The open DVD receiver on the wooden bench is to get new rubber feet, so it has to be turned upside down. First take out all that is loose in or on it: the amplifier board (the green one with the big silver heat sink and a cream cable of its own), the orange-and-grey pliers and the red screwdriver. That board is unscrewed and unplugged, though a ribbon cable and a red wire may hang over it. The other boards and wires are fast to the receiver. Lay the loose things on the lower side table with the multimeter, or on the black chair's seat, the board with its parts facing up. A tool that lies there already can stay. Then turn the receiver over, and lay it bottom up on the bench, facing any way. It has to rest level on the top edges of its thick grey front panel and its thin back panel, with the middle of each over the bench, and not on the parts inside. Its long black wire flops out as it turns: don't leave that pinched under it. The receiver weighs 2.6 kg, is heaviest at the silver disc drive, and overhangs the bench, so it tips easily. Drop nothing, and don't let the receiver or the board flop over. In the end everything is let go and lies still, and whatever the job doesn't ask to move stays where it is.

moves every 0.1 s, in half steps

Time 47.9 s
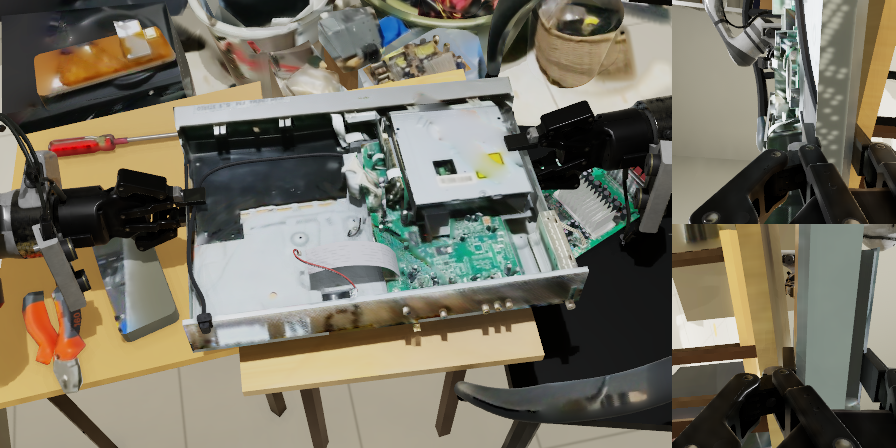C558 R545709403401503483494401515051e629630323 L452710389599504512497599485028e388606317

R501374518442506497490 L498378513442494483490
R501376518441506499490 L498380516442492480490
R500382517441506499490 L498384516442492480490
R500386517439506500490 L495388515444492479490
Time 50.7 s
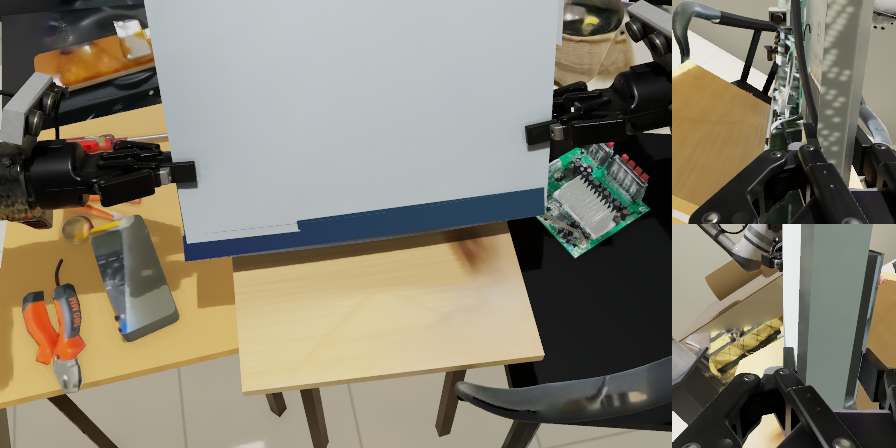C558 R546690400402508482489556582050e623607322 L454685385599505511512445417028e400584310

R498426516439512509490e519486485 L493450513442490480490
R497424517439512509490 L493448513444490482490
R498420518440512510490 L493448513445490481490
R498418521440512510490 L494446514445490481490
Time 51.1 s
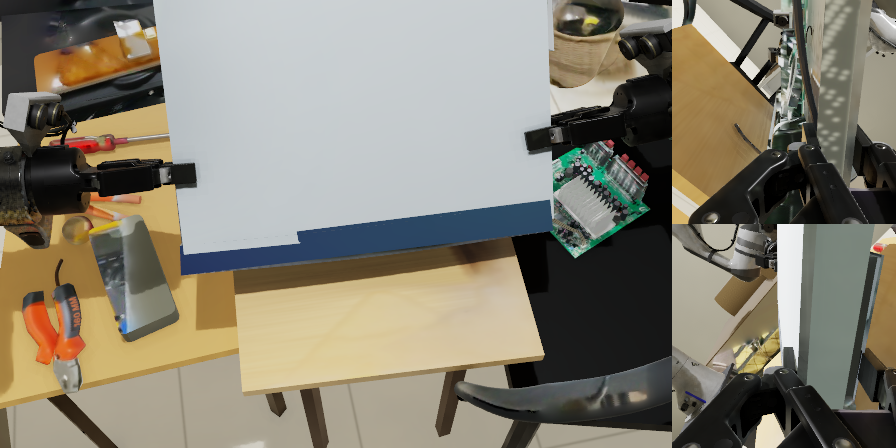C558 R547693397402508481494577563050e623607321 L454686384599506512512424437028e401583310

R500416523439512509490 L496448513444492479490
R501416524439512509490 L497448511444492479490
R501416524440512507490e520482481 L497448511444492479490
R500418525440514507490e522484479 L497450511444492479490
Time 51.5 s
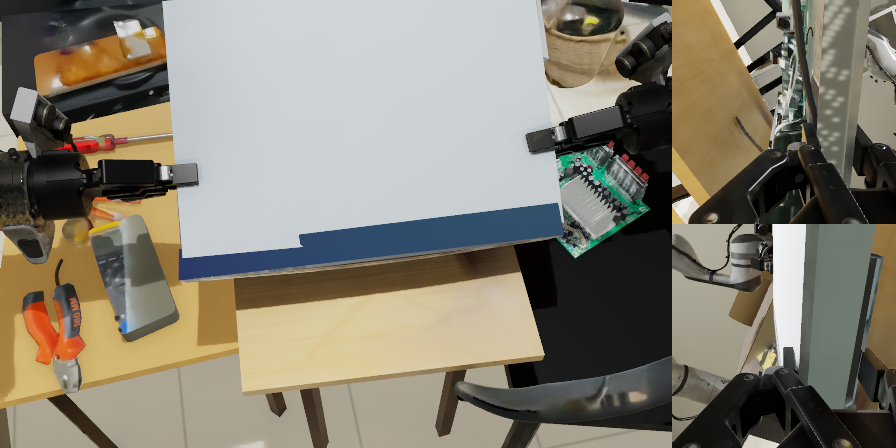C558 R547694395402507481499592539050e623607321 L455687383599506512510408461028e401583310

R500422523440514507490 L497454508444492479490
R500428520440514507490 L497458506444492479490
R503442514443512507490 L500472500447492479490
R503458509446512507490 L500486494449492479490
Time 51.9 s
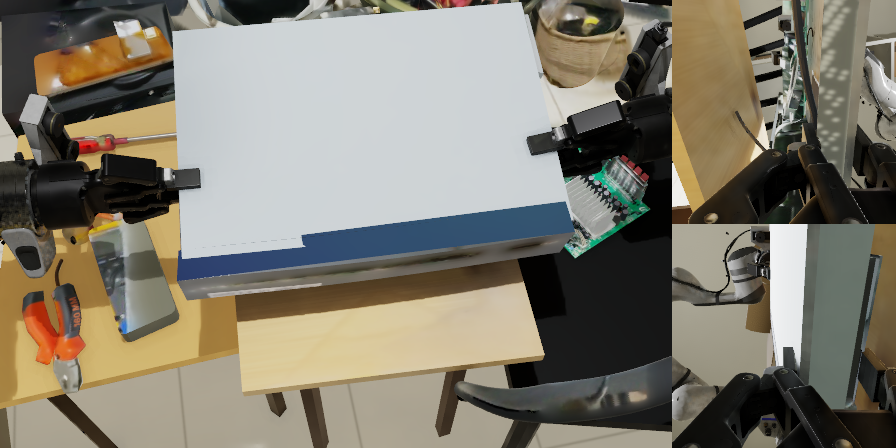C558 R548695392402506481504599513050e624607321 L455689381599506512507401488028e402584311

R504470507462512509490e533508482 L502500493466492482490
R505476509476512512490e537516484 L501506496479494484490
R505478514486512514490 L501506501489494486490
R504470521491510514490 L501498510495494486490
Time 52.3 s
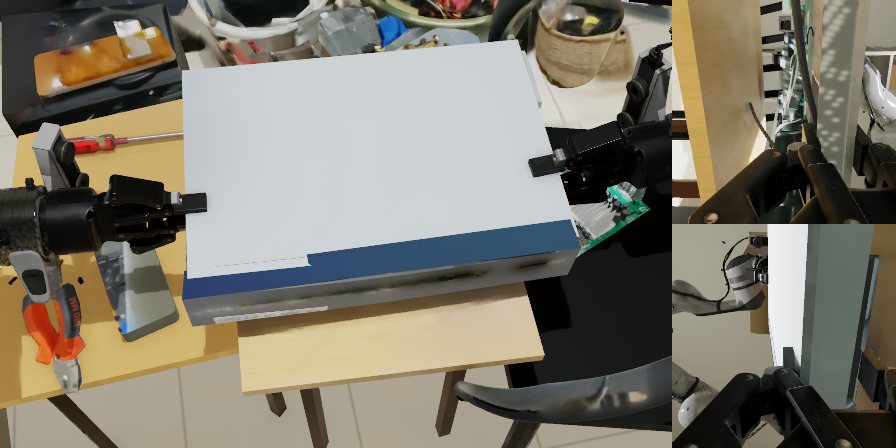C558 R549701388402507482506600502050e626608320 L457695376599505512505400499028e402586312

R502464526494510514490 L498492513499494487490
R499458528495508515490 L495486515502494487490
R498454530498508516490e537522484 L494482517502494487490
R499454528498508516490e539522482 L494482517503494489490
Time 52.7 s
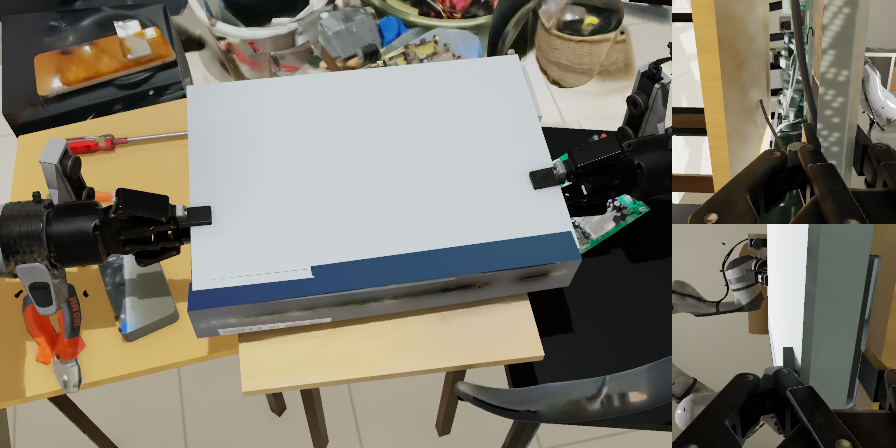C558 R550705387402507482507600500050e627611320 L457699375599505512505400501028e401588314

R499454528498508516490 L497480517503494489490
R499448531497508517490 L495476518502494487490
R498448530498508516490 L494476520502494487490
R497446531498508516490 L494476520503494489490
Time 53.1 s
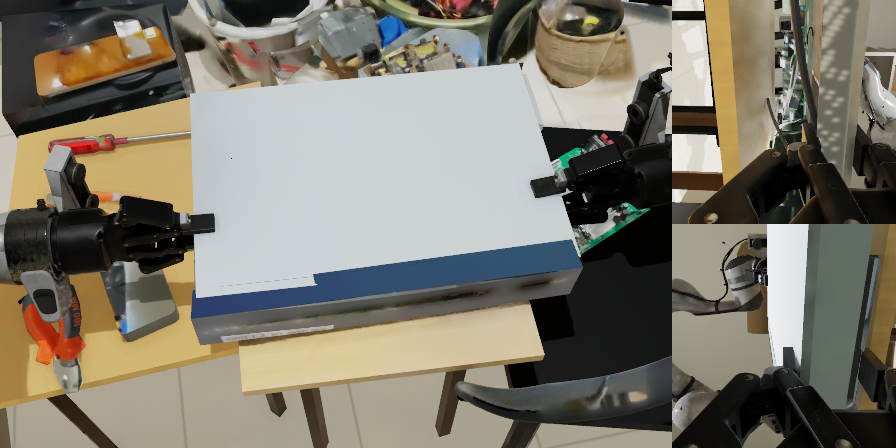C558 R550708385402507482507600500050e629613320 L458701374599505512505400501028e401589315

R495442532498508516490 L493472521504494487490
R495440535500508517490 L491468522504494487490
R495438535500508517490 L492466524504494487490
R496436537500508517490 L491464525504494487490
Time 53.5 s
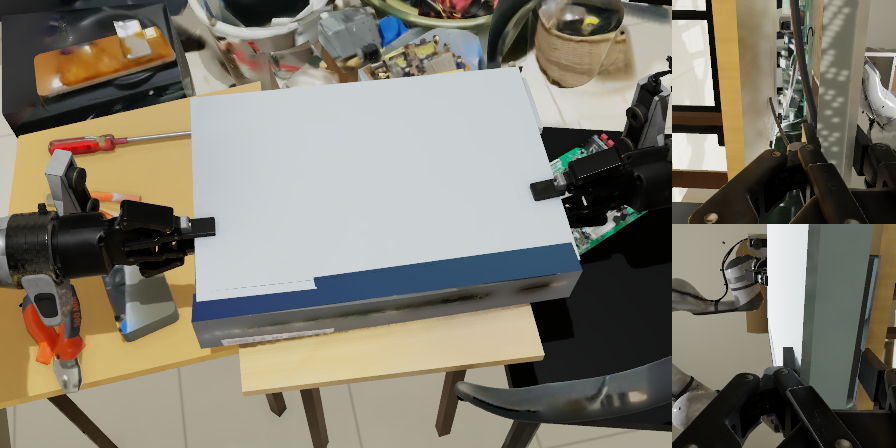C558 R550709385402507482507600500050e629613320 L458702373599505512505400502028e400590315

R496434537500508517490 L492464527504494487490
R496434537500508517490 L492462527504494487490
R495436535500508517490 L492464524503494489490
R495440530498506516490 L493470518502496490490
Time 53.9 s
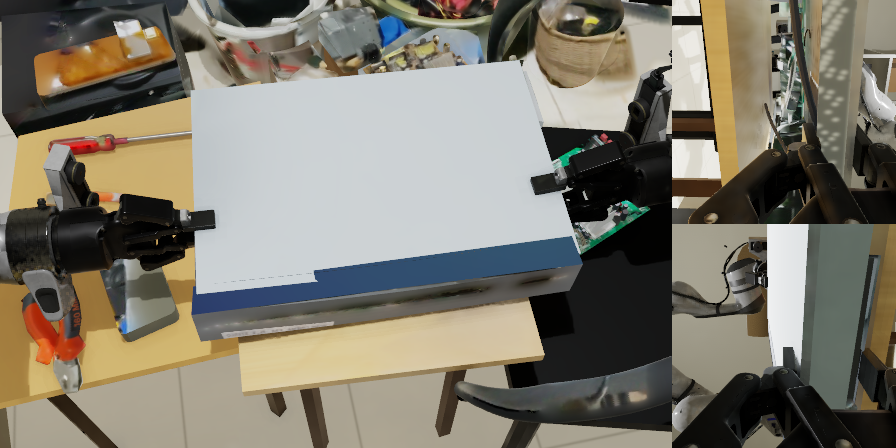C558 R551707387402507483507600500050e630613319 L458701375599504513504400500028e400590315

R494444525498506516490 L491474511502496490490
R494446523498504516490 L490476510500496492490
R494446523498504516490 L490476510500496492490
R495450518498504516490 L491480505500496492490
R494454514498504516490 L492482500500496492490
R497464503498504516490 L495490489500496492490
R497472491498504516490 L495496477500496492490
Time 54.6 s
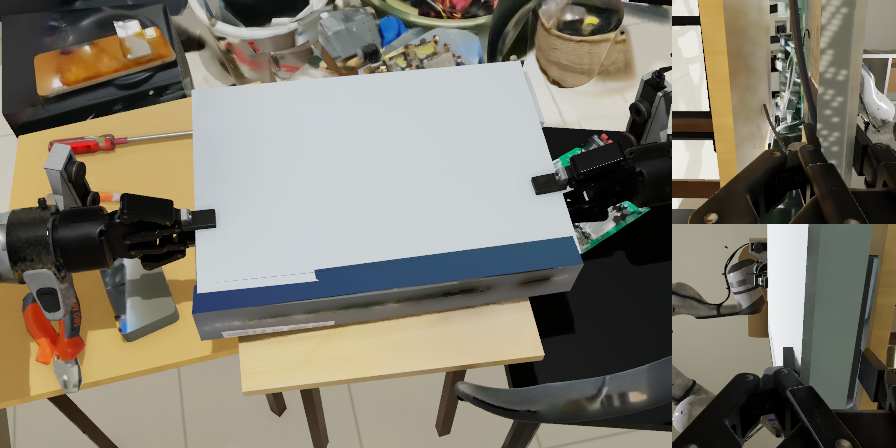C558 R551708386402506484506600500050e631614319 L458701374599504513504400500028e400590315

R499482482498504516490 L496504465500496492490
R498488474500504514490e534516478 L497510459500496492490
R498488483501504513490e533520479 L495512469502496493490
R495492489501504513490 L493514479499496493490
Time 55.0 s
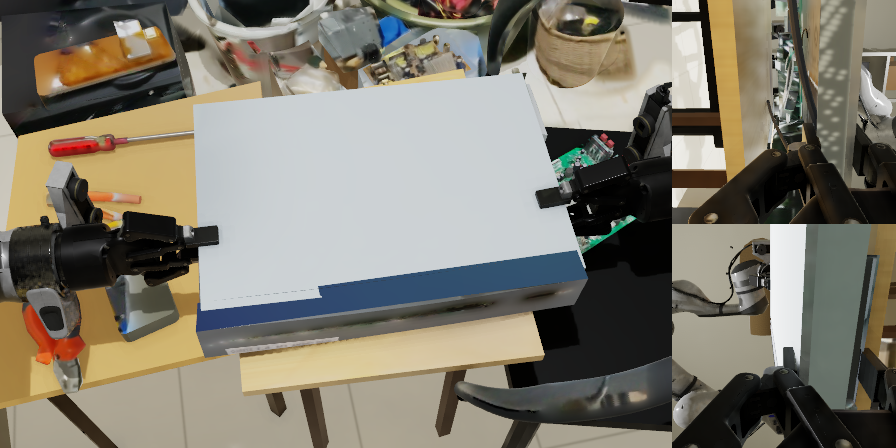C558 R552709382401505484505600499050e633615317 L459703370599502513502400499028e400590315

R493498496500504511490 L490514487499498493490
R492502500500504511490 L489516491500498494490
R492504500501504510490 L489514494
R492504500501502510490 L490514496
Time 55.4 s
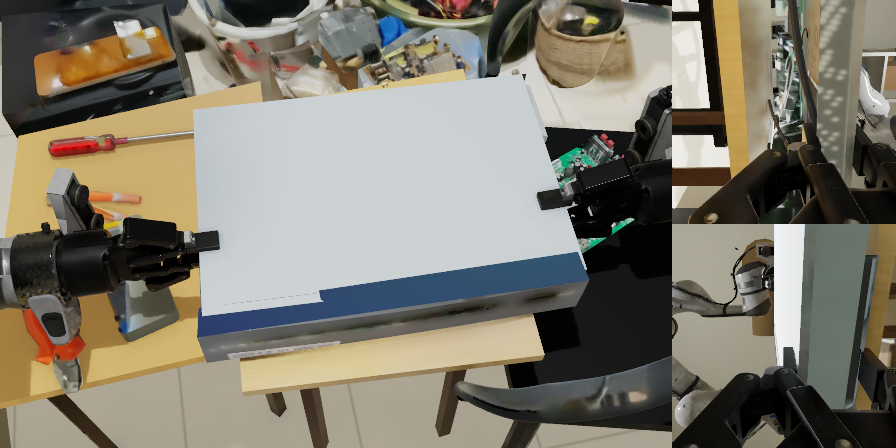C558 R552709382401504484504600499050e634615317 L459704369599501514502400499028e399591315

R492504500501502510490 L490514496
R492506500501502510490 L489512497
R492506500500502508490 L490512498
R492506500500502508490 L490512498
R492506500500502508528 L490510498497498497523
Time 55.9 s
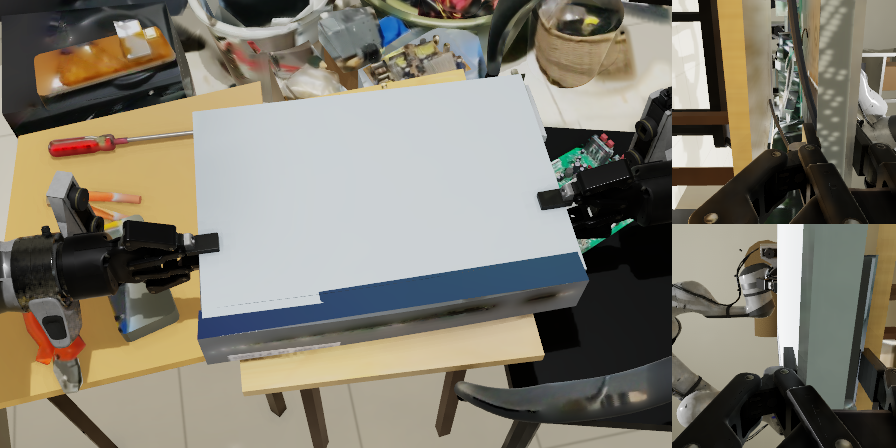C558 R552709382401502485502600499050e635616316 L459704369599501514501400499028e399592315

R492506500501502507528 L490508498499498499523
R492506500501500504528 L492506500499500499523
R491506503501500501520 L494510500497500500514
R493504504503498497511 L504514496496502501505
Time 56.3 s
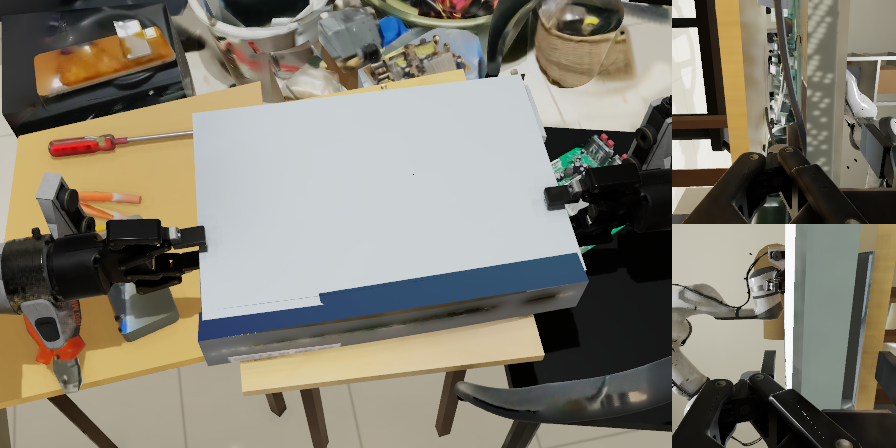C558 R551710382401498487498600498077e637619316 L456703369599499516499400498051e397593315

R494500506 L511514495
R497500503e499496501 L513514496
Re499496501 L511512497
R499504499 L508510500
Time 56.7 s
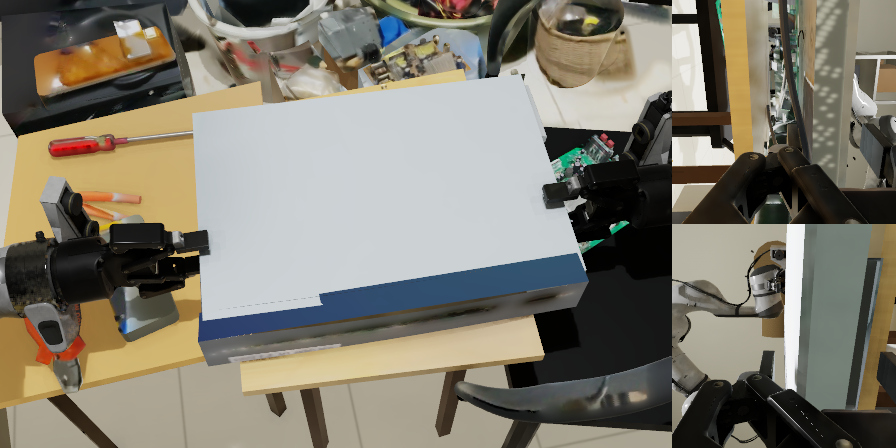C558 R551709382401499485498600500078e637619316 L458704368599499515499400499051e397593316

R499506499 L504506501
R500506500 L501504504
R500504500 L499504504
L499504501
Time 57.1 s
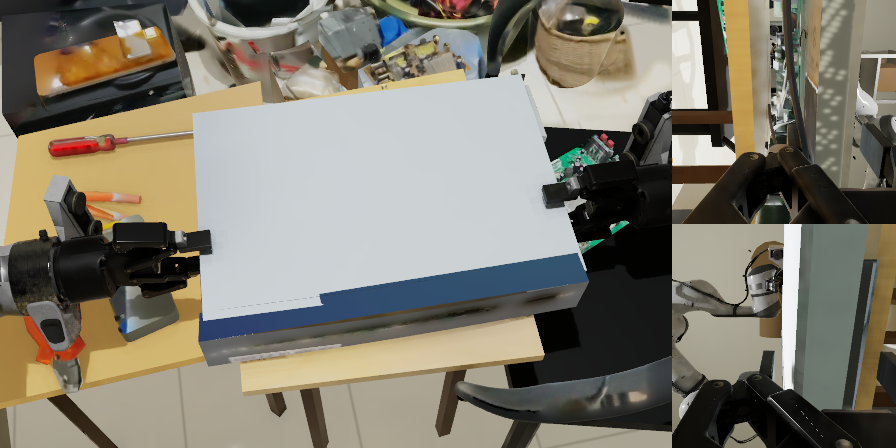C558 R551710382401500485499600500078e637619316 L458705369599499514499400500051e398594316

hold
hold
R499500496
R499498496
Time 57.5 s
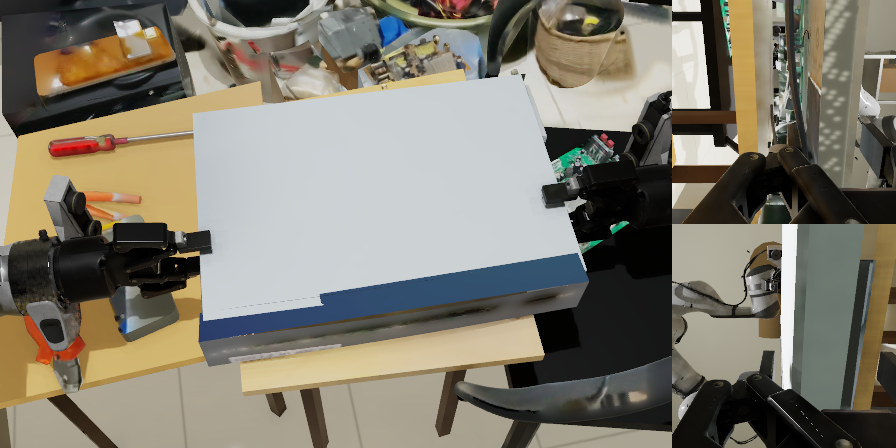C558 R551710382401500485500600500078e637619316 L458705369599500514500400500051e398594316

R499498496
hold
hold
hold
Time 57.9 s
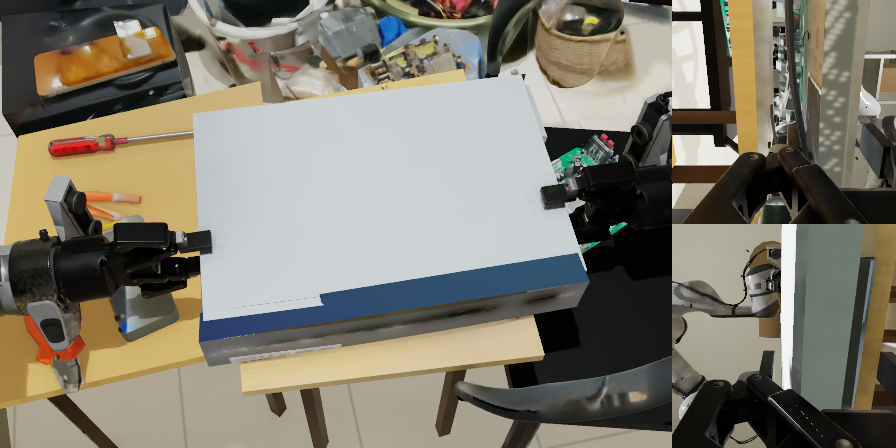C558 R551710382401500485500600499078e637619316 L458705369599500514500400500051e398594316

hold
hold
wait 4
R508500503 L492498497
R518500505 L483498497
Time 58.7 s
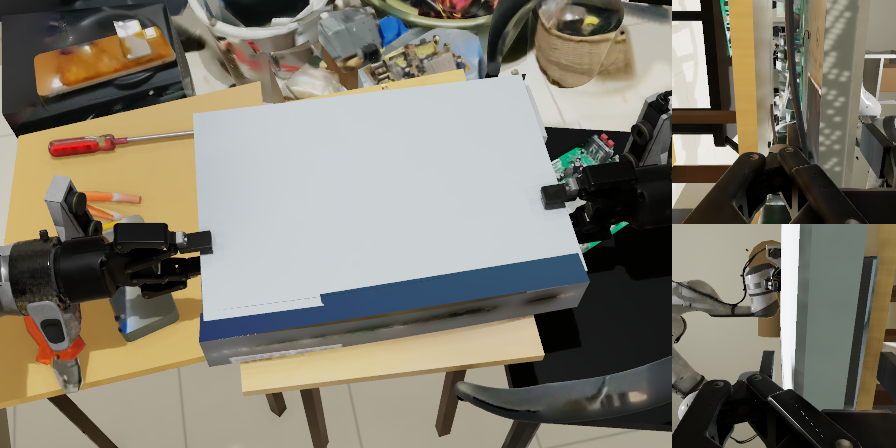C558 R551710382401500485501600499078e637619316 L458705369599500514500400500051e397594316

R541500508 L459498495
R563500511 L437498492
R582494513 L418490490
R590484513 L408480491
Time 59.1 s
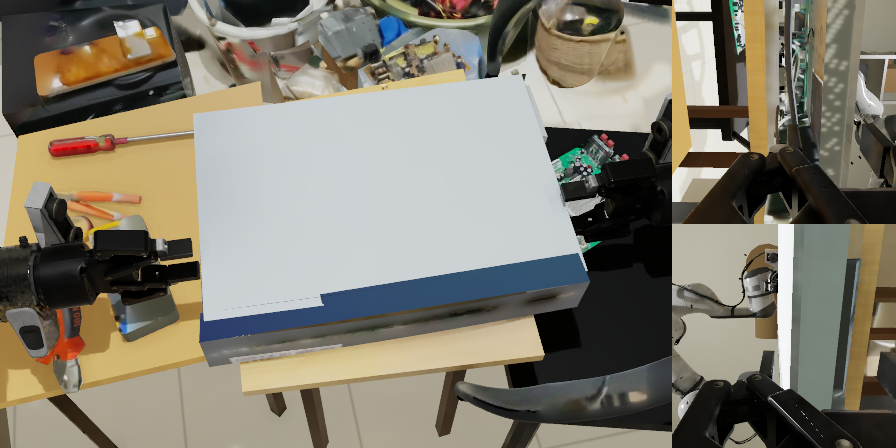C558 R558710383401502486502600500078e639619314 L450707367599502515502400501051e395593314

R579468510 L419458494
R566454508e522496479 L434440497
R545456504e516492482 L456440498
R530458502 L470446498
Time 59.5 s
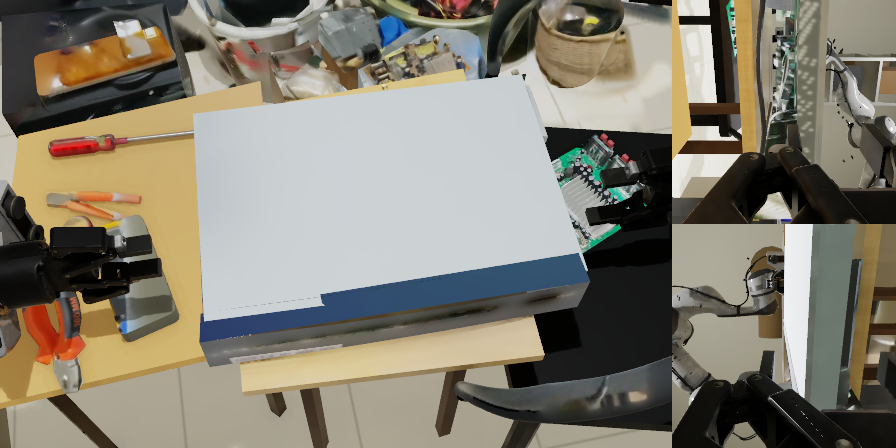C558 R568705385401502487502600499078e641617311 L441702366599501516501400501051e392592311

R516472502500496506500 L484460498
R507482499500496506500 L492470497
R501490499500496506500 L494478494
R501492499500496506500 L496480493
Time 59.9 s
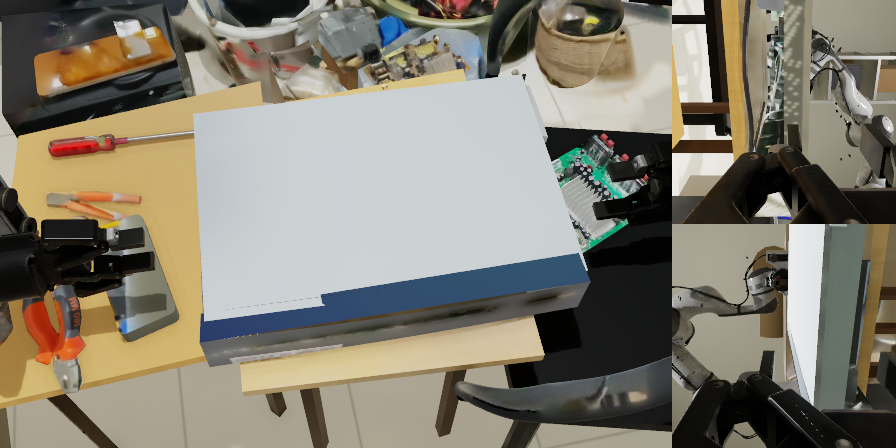C558 R569703385401502487502600499078e642616310 L440699367599501515501400500051e393590310

R501492499 L494484494
R501492499 L497490497
R503494500 L499494499
R503498503
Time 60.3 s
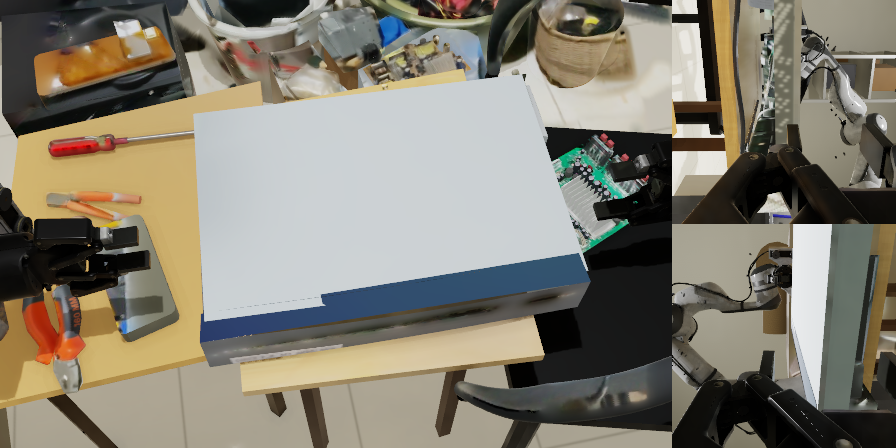C558 R569702384401501485501600499078e642616310 L439698366599499515499400500051e393590310

R501500504
R501504504
R499504504
R497504503
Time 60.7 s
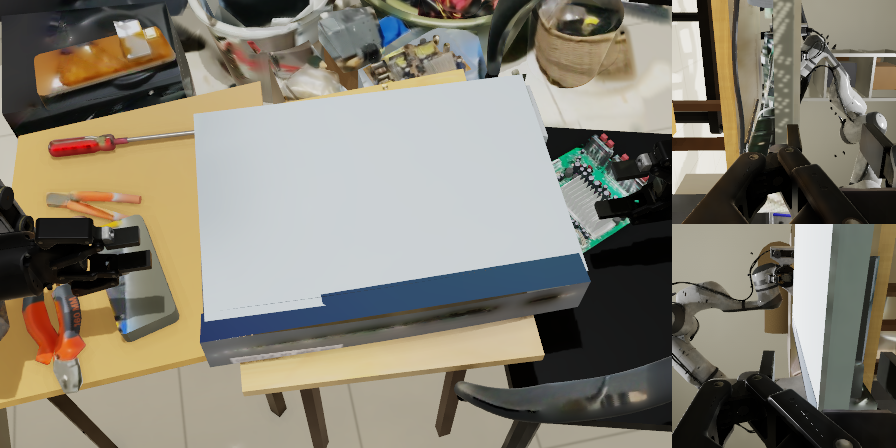C558 R570702385401500485500600499078e642617311 L440697366599500514500400500051e393589310

hold
hold
hold
hold
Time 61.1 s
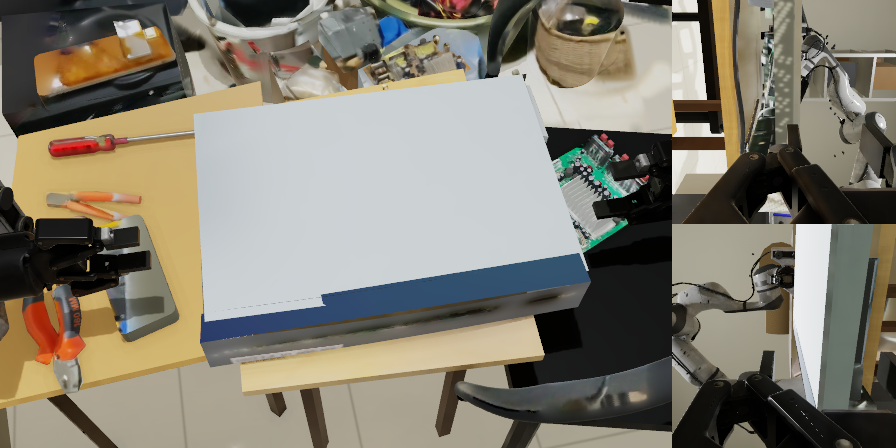C558 R569702385401499485499600499078e642618311 L439698366599500514500400500051e393589310

hold
hold
hold
hold
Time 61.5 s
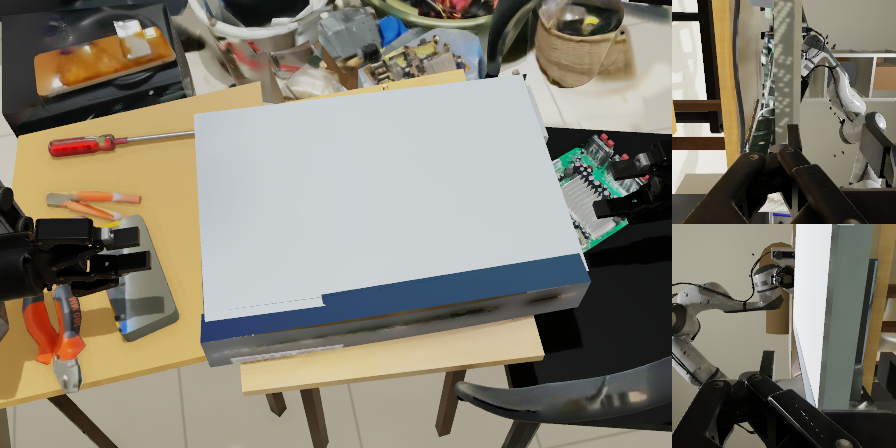C558 R569702385401499485499600499078e642618311 L439698366599500514500400500051e393589310

hold
hold
hold
hold
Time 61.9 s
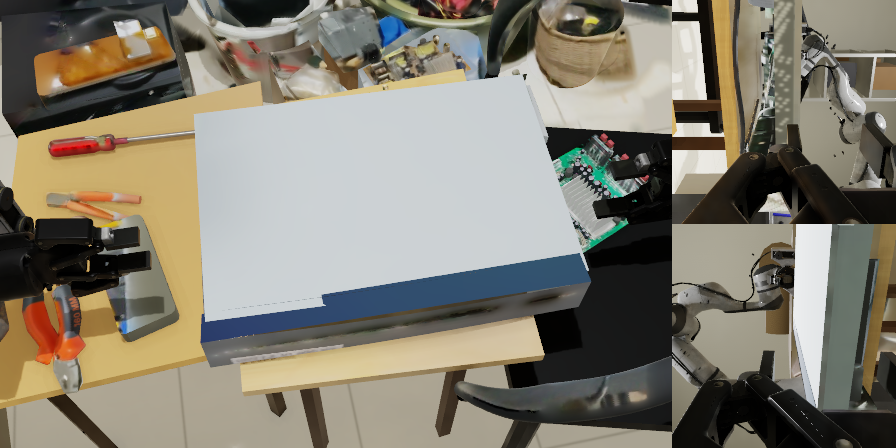C558 R569702385401499485499600499078e642618311 L439698366599500514500400500051e393589310

hold
hold
hold
hold
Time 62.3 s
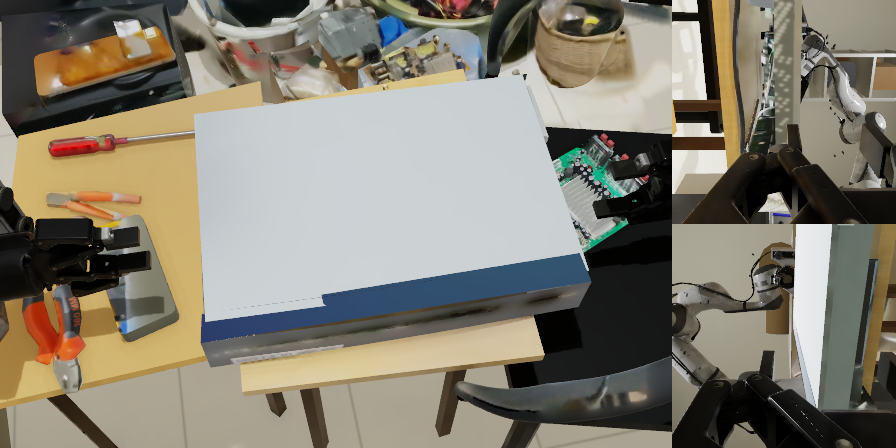C558 R569702385401499485499600499078e642618311 L439698366599500514500400500051e393589310

done
